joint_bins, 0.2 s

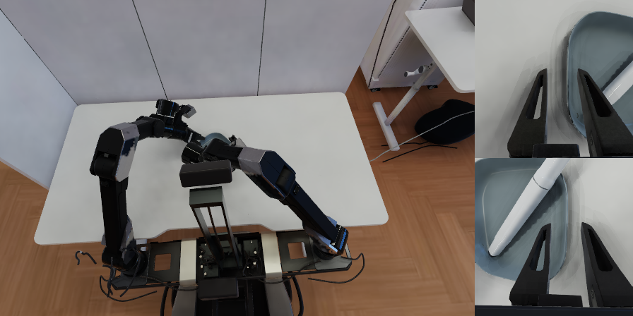R joints 59 133 -112 58 -36 112, 311 -7 40, 55 -19 -81, -72 -60 -35, 27. L joints -21 125 -86 16 -30 12, 422 86 34, 25 -67 -70, -71 -62 34, 28. Camera -160 -29 886, 49 -2 -87, -6 -100 -1

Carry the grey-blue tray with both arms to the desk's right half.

128 130 130 124 128 128 70 127 129 130 124 128 127 71
